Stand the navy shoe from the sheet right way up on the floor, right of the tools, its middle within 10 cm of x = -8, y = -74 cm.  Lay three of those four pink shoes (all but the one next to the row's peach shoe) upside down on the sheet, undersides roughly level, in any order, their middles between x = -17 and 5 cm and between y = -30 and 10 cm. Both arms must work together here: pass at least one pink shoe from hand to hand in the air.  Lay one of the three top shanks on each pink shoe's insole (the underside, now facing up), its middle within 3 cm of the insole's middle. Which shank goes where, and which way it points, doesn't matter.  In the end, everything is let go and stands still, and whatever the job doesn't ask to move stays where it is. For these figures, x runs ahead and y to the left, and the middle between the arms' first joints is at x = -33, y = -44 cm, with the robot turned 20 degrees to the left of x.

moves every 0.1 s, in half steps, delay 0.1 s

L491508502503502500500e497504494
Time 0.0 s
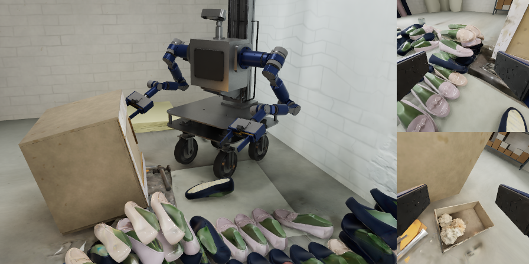C519 R388650749438541433422472555087e473627862 L534646613437536431426500567086e631631719

R496494498 L467530514510506499500e488514478
R496494498 L435556529521512497500e477526459
R497496500 L405578547529520493500e464536439
R497498500 L385590569533528489500e453538421
R497496500 L378596591535534482500e444536405
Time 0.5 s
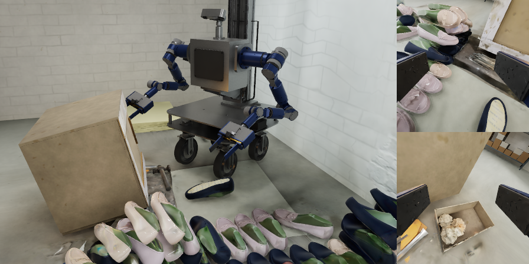C519 R388650749438541433422472555087e473627862 L515662624431552450436488576086e623637706

L387596610533540473500e438530395
L412594617526544463500e431522387
L448590609521548454500e427510386
L485584591514546450500e427498386
L518572565506542446500e432488392
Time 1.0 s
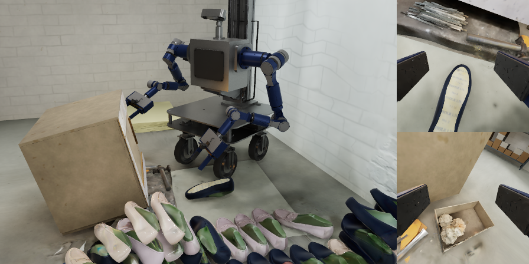C519 R388650749438541433422472555087e473627862 L496686652441580490463485592086e608642682

L546560534499538445500e437478400
L561544507494532449500e446474414
L563528489494526457500e458474430
L553514482495518467500e470478449
L533504483495508480500e482486471
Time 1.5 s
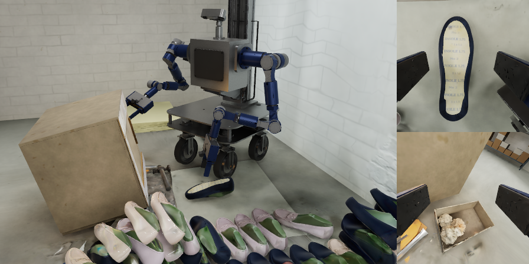C519 R388650749438541433422472555087e473627862 L509699659481598501488497599086e594637660

L512500492496502493500e492494488
hold
hold
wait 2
R509502489492488500500 L509508498500500492500
R518504481486478499500 L514518498502500485500
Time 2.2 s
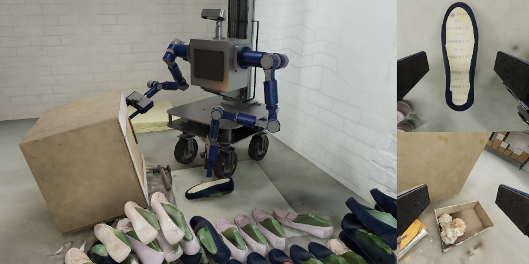C519 R388649748439540432421472554087e471626863 L513700657489599499491500600086e591635657

R513506488492484500500 L507512499502500490500
R512504486489484499500 L508510500502500490500e481506517
R519504480483476499500 L516518499502500485500e473506521
R513506488490482498500 L508512500501500489500
R515504487492482500500 L508512500501500489500
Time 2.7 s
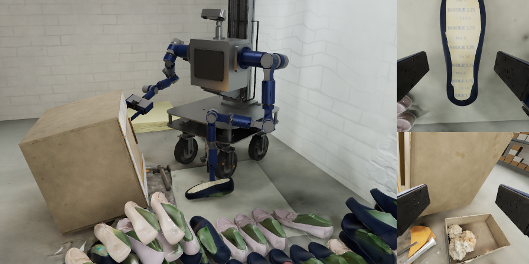C519 R391651744453530417412478542087e451615875 L517705656502600500491500600086e585635659

R521502481484476501500 L513516499502498485500
R513504488489484499500 L510510499502500490500
R513504488489484499500 L508510500502500490500
R519504483486476499500 L513518499501500486500e472500514
R513504488490482501500 L507512499501500489500e478502514
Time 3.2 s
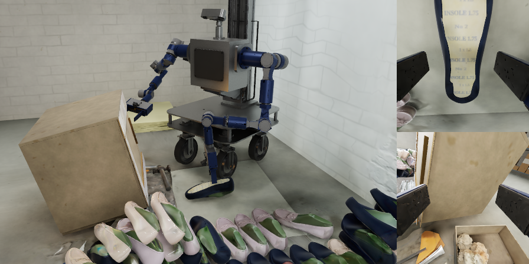C519 R396651740468521408406484529087e433606877 L519708656512599502490499600086e581635659

R512502486490484501500 L508512500501500489500
R516500482486480499500 L511516501501500489500
R514500485490482501500 L510514499500500492500
R509500489491486502500 L506514500
R508500490493488501500 L506516500500500497500
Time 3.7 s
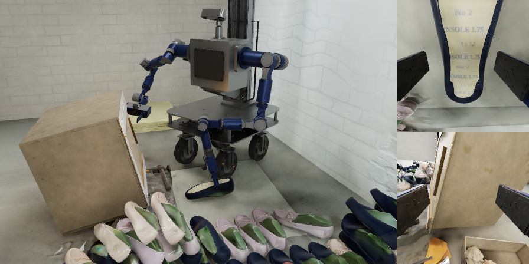C519 R400652737483511402402486515087e417600870 L522712656522598502490500599086e576634661

R508502490493490501500 L506516500
R508500490493490501500 L504514502500500497500
R507500493494490500500 L504514502
R506500495494492500500 L503510500
R506500495496494501500 L503510500
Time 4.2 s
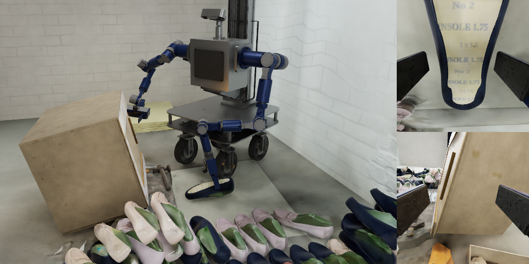C519 R402652735493505400401487506087e414601866 L523716656524597502489500599086e576634662

R503500494497496500500 L503510500
R503500494497496500500 L503508500
R504500496497496500500 L503508500
R504500496497494500500 L503510500
R503500497496494501500 L503510500
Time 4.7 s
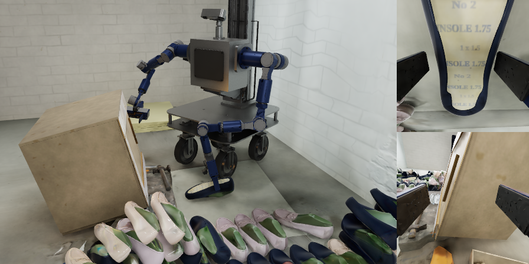C519 R403652733497502400401487502087e413603864 L523718656523597502489500599086e576635662

R503500497496496501500 L501508501
R504500496496496498500 L503508500e497504511
R504500496496496498500 L503508500
R503500494497496500500 L501510501
R504500496497494500500 L501510499
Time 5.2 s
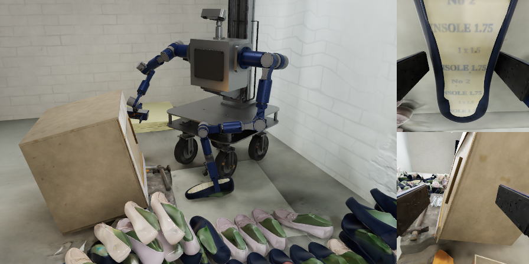C519 R404652732501498400401487499087e413605862 L524720656523597502490500599087e576635663

R503500497 L501508499
hold
hold
hold
hold
L500500500501500499460
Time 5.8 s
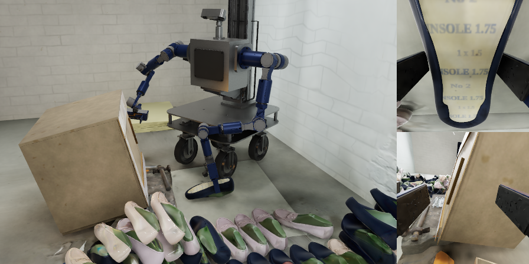C519 R404652732504497400401487497087e413606861 L524721657523597502490500599087e576635664

L500500500501500499460
L501500499500500500460
L501500499500500500460
L501500499500500500460
hold
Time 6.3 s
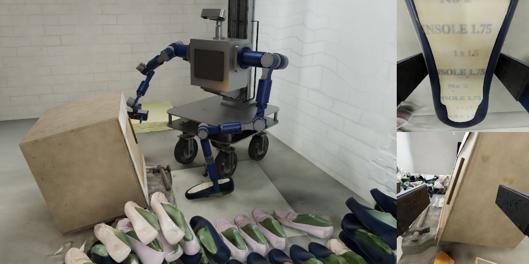C519 R404652732504497400401487497087e413606861 L524721657523597504491499600080e575635663

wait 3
L496456496
L493412493499498499490
L492408494502488493490
L485416498503482492490
L482428500502476487490
L479434503505470485490
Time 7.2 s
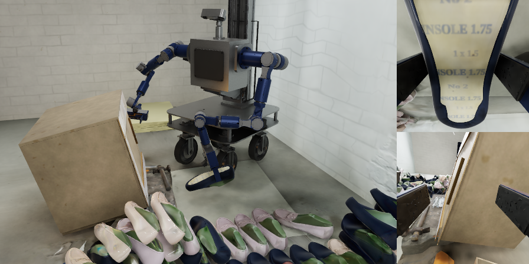C519 R404652732504497400401487497087e413606861 L523703655530595506480500598080e571632661

L477436504507468483490
L480436505505468485490
L486460502503482492490
L496490501
hold
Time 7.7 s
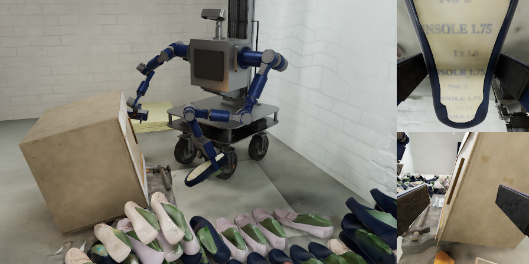C519 R404652732504497400401487497087e413606861 L519689655537591517457500590080e558626661

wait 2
L499498501e500500500
L496496501501494501490e499500501
L491494502506486503490e497498503
L487490504508478503490e494498503
L483486502508472503490e491496505
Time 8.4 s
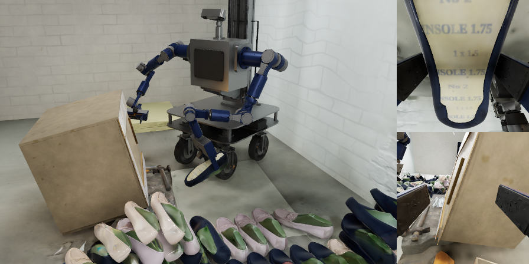C519 R404652732504497400401487497087e413606861 L518688656535591522451497587080e557626661

L480482505511466503490e490496507
L477480507515462505490e490494507
L474478510518458505490e490494509
L471474513521454505490e487494512
L471472515525452504490e485492513
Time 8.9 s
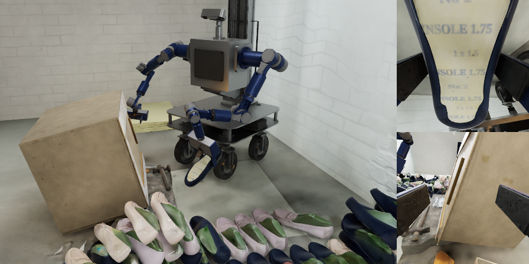C519 R404652732504497400401487497087e413606861 L512684657520587544424485564080e555624663

L468470518528452504490e484490515
L466468519531452504490e482490516
L466466522532452503490e481490517
L463464525537452502490e481490520
L463464525538454501490e481488517
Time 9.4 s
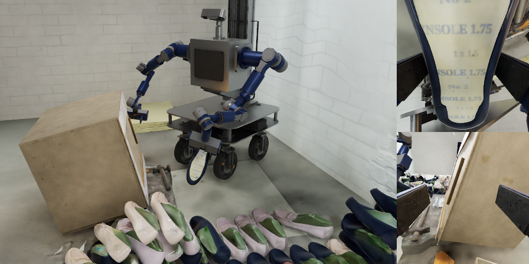C519 R404652732504497400401487497087e413606861 L504676662491571570405472516080e550622668

L463462525540454502490e481488520
L463458528542458502490e480488523
L463458528542460502490e479486522
L463458528542464502490e479486522
L465458526542468502490e481486520
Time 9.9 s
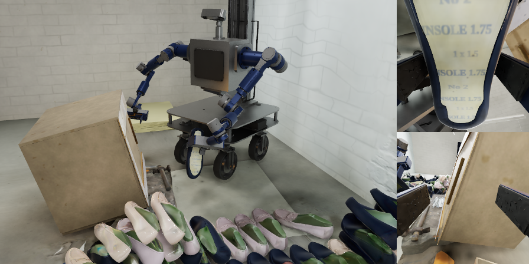C519 R404652732504497400401487497087e413606861 L494664670456538581410477462081e544618674

L469460522540472502490e482486519
L473462521537474502490e482486519
L475464520535476503490e484486518
L477468516532482503490e486488515
L481472512525486501490e490490509
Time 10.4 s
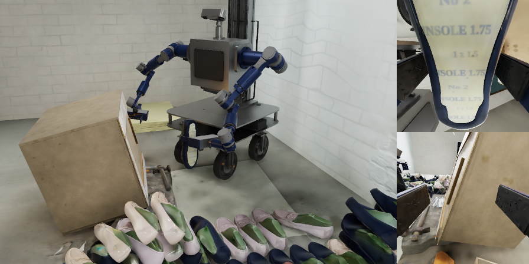C519 R404652732504497400401487497087e413606861 L487656675438513577422491439081e540615678

L485478511520488501490e489492512
L490484509515492502490e494494508
L493488504510496502490e497496503
L497494500e499498501
hold
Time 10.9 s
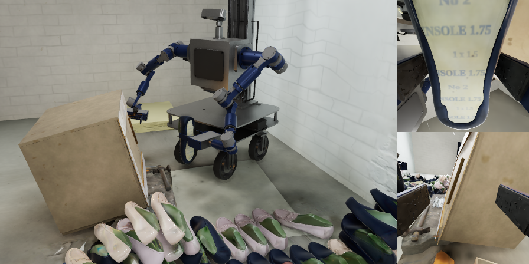C519 R404652732504497400401487497087e413606861 L484652677432501573427500432081e539614680

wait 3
R506500495499498499500e500504494
R519502480499494496500e499512484
R539502460499490490500e497522473
R560498441498484486500e495530459
R579494423497478484500e490534441
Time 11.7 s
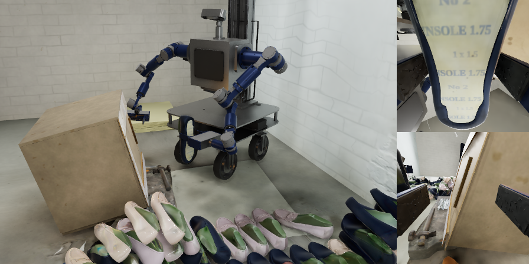C519 R411653726510496401401493491087e412609857 L484652677432501573427500432081e539614680

R598486412497472484500e485534427
R615476407498466486500e480530415
R628470406499462490500e477522405
R633470418499460496500e473512401
R633466429501458501500e471500397
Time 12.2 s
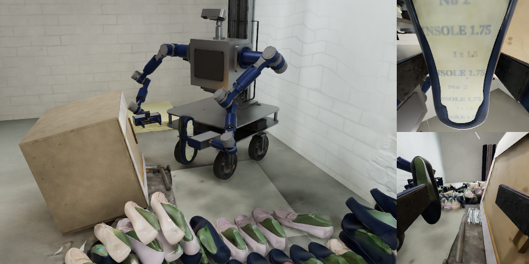C519 R440648703538492408408506462087e407616837 L484652677432501573427500432081e539614680

R623470443503460506500e471490402
R610478458502464511500e474482408
R588486472502470511500e478478425
R560492483501478510500e486482445
R536496492501488507500e490488468
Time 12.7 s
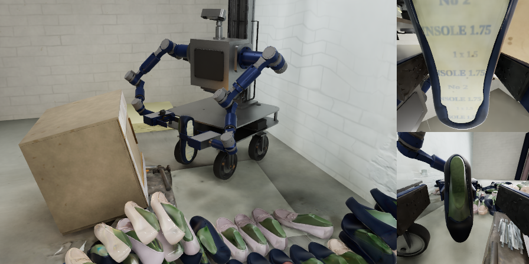C519 R469643692566498425425502434087e401613814 L484652677432501573427500432081e539614680

R513498496e496494490
hold
hold
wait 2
R517502477e507508478
R557504429e531522429
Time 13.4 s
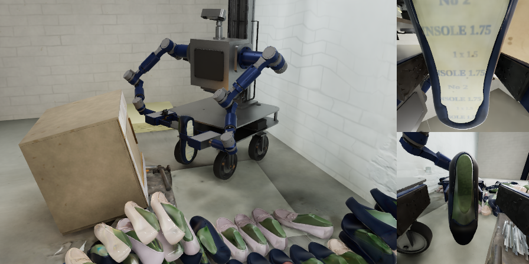C519 R472643690568500427427501432087e401612809 L484652677432501573427500432081e539614680

R592500399e549528396
R584494417e544520412
R541490465e522508461
R509498492
hold
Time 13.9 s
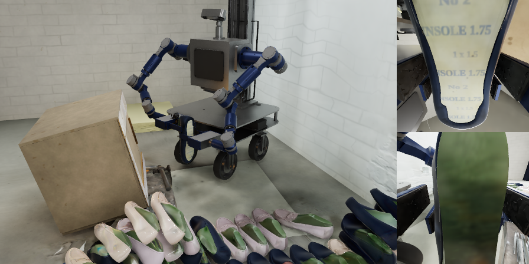C519 R487643674568500427427501432087e408617793 L484652677432501573427500432081e539614680

hold
hold
R500500500500500500460
R500500500500500500460
R500500500500500500460
R500500500500500500460
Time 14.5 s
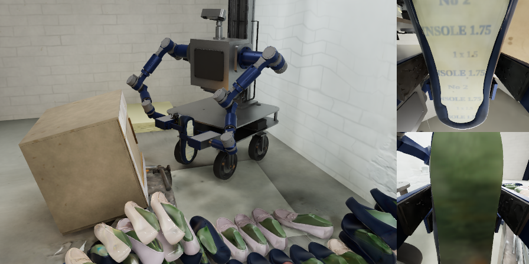C519 R487643674568500427427501432073e408617793 L484652677432501573427500432081e539614680

R500500500500500500460
hold
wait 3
L500500500500500500514
L500500500500500500506
hold
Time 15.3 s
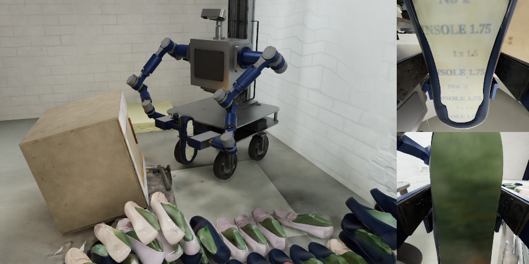C519 R487644674568501427427501432073e408617793 L484651677432501573427500432085e539614680

hold
hold
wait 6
L518500481e508504485
L551500446e525514453
L557500438e530514446
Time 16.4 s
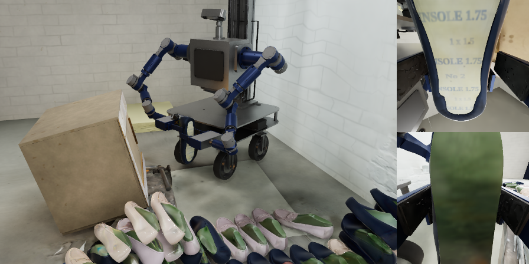C519 R487644675568501427427501432073e408617793 L489651673432500574426500432087e540614678

L529502466e517506471
L506500492
hold
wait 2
L503508497499500499500e501502499
L509524486493500490500e509506495
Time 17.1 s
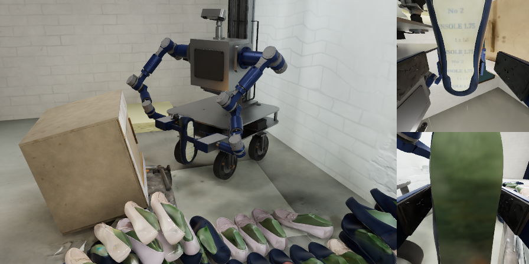C519 R487644675568501427427501432073e408617793 L493651668432500573427500432087e544616671

L519548470487500479500e518514490
L531574453482498471500e526520482
L546594437476496462500e535524476
L562604423470498455500e542526475
L579616405463498450500e551528470
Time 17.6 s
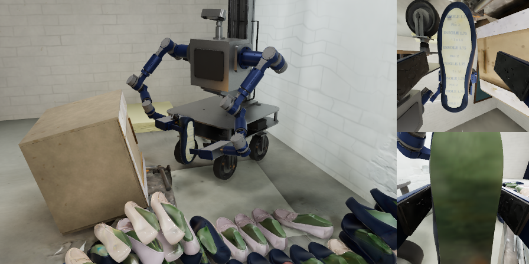C519 R487644675568501427427501432073e408617793 L502671654436534569429507430087e551620666

L595620390457498447500e557528470
L610612377453500445500e563528468
L625604361448502445500e568526468
L631588352445504445500e571524468
L630568348442510447500e575520470
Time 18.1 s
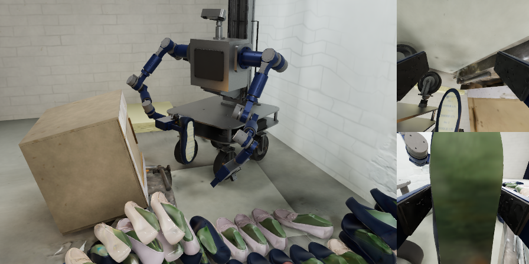C519 R487644675568501427427501432073e408617793 L531700619467586540433509426087e567627658

L621548348440514452500e574516471
L607528353443518457500e571510474
L591514362444524462500e571506474
L569502376448528466500e571504477
L546496396453532469500e565500479
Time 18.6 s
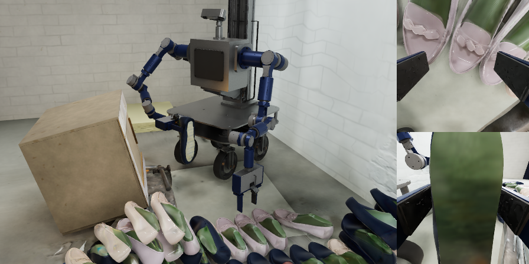C519 R487644675568501427427501432073e408617793 L555707584504600495424500435087e584630652

L528494415459534475500e559498482
L510496437466534483500e552496486
L501500456472534484500e547494487
L496504471479530486500e537494488
L492504483486524491500e527494492
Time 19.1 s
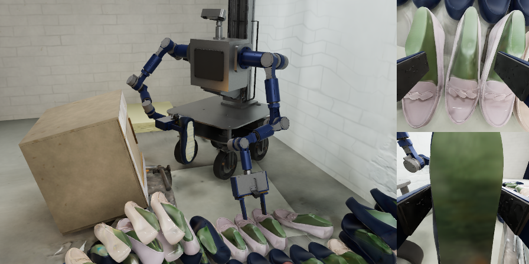C519 R487644675568501427427501432073e408617793 L559706566515590460407498462087e598629647

L492504491490518495500e520496495
L494504497494510497500e513498496
Le504498499
hold
hold
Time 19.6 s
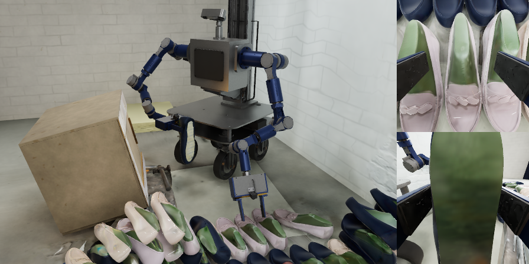C519 R487644675568501427427501432073e408616793 L558707565513587453404500473087e602629646

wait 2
R495502507500498503490e491494502
R480506526502494509490e473476511
R462508550503490516490e449454524
R441512575504486526490e431430540
R423514597508484530490e423408555
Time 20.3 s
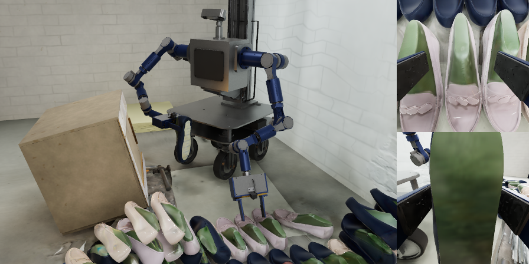C519 R482646682572508431431496427073e401609798 L558707565513587453404500473087e602629646

R408512616513486532490e424390571
R396512629518490529490e433378587
R395500640520492528490e450372599
R400492644520496525490e470376610
R415484639520502519490e491386616
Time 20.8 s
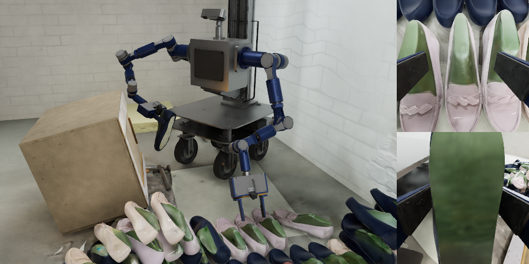C519 R455647720573540444442492419073e385578821 L558707565513587453404500473087e602629646

R432478628518506514490e510402612
R452474611517508509490e521422604
R469476588512510505490e528442588
R484482563507508505490e526462565
R492488536504504502490e516480539
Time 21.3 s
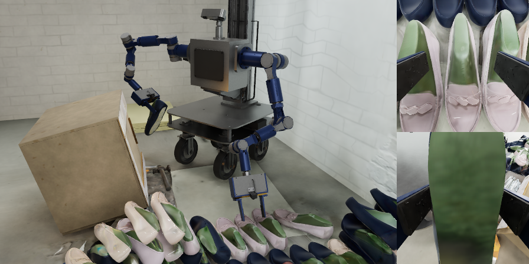C519 R444642745567552446438498422073e387559843 L558707565513587453404500473087e602629646

R497496511e506494513
hold
hold
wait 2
R488512508501502501490e501500504
R463544531504502507490e505500509
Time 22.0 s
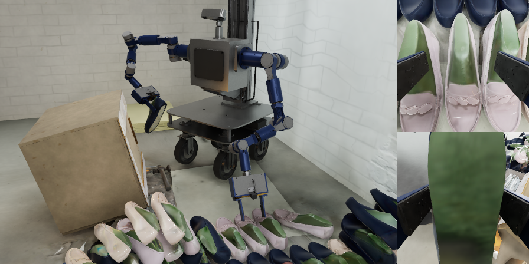C519 R443641748566553446437499422073e389556848 L558707565513587453404500473087e602629646

R433582563508500515490e506500513
R408610599513500521490e508500517
R398622635519498521490e510500520
R402618663520494519490e510500520
R416604678520492519490e510498520
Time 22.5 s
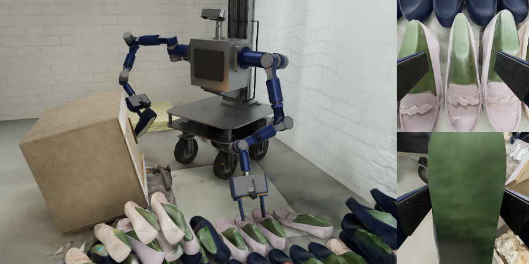C519 R422666773557568453439497421073e391556852 L558707565513587453404500473087e602629646

R432582672520494517490e510496518
R453556645518494511490e506496513
R473530589511494506490e504500507
R491510535e501500501
R500502506
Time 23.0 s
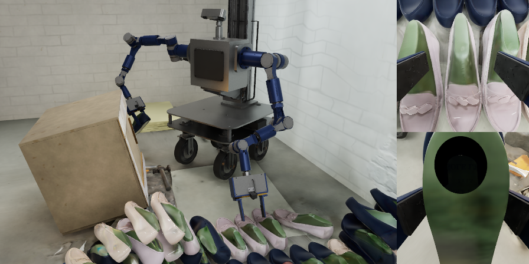C519 R409682808551579467444501417073e393556855 L558707565513587453404500473087e602629646

hold
hold
hold
hold
hold
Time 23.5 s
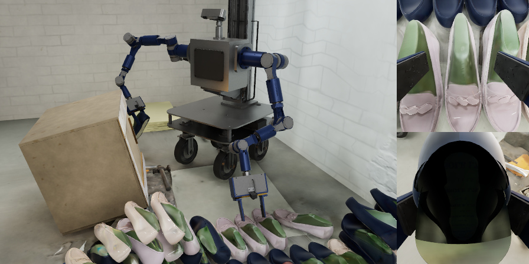C519 R409682808551579467444501417073e393556855 L558707565513587453404500473087e602629646

hold
hold
hold
hold
hold
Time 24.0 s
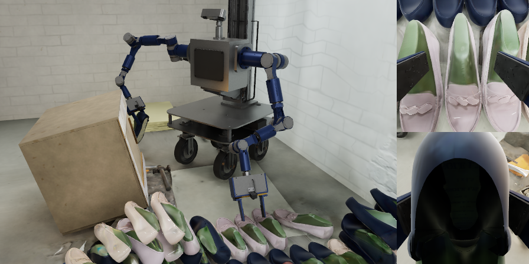C519 R409682808551579467444501417073e393556855 L558707565513587453404500473087e602629646

hold
hold
hold
R501502501
R501508501
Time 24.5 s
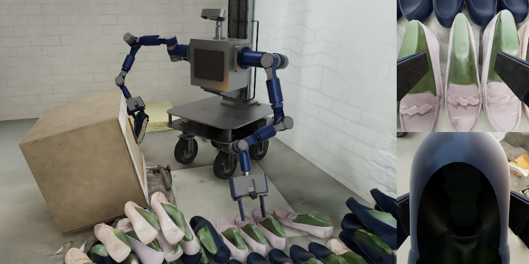C519 R409682808551579467444501417073e393556855 L558707565513587453404500473087e602629646

R500510500
R500510500
R500508500
R500508500
R500510500
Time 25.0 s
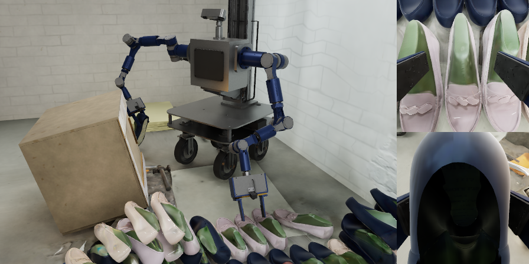C519 R409684808551579467444501417073e392557854 L558707565513587453404500473087e602629646

R500510500
R500510500
R501510499
R500510500
R500506500
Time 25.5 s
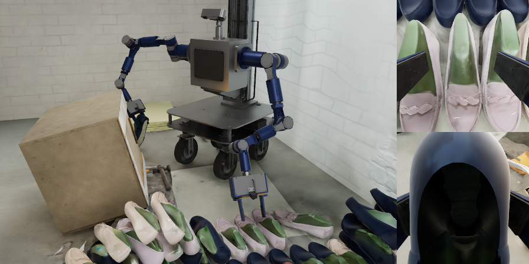C519 R409686808551579467444501417073e391558852 L558707565513587453404500473087e602629646

R500506500
R500506500
R500508500
R501508499
R501508499
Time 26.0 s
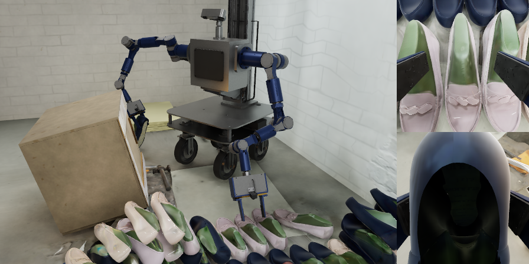C519 R408688808551580467444501417073e390560851 L558707565513587453404500473087e602629646

R500506500
R500508500
R500508500
R499508501
R500500500
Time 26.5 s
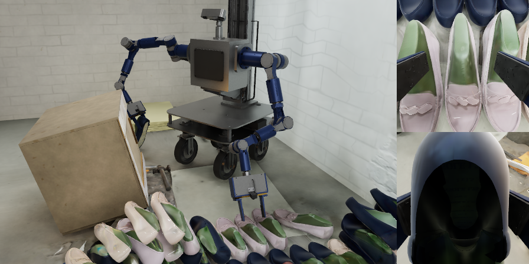C519 R410689807552578466444501417073e390561850 L558707565513587453404500473087e602629646

R500500500
hold
hold
hold
R506506495 L501506499
R516508488501500501490 L502512496
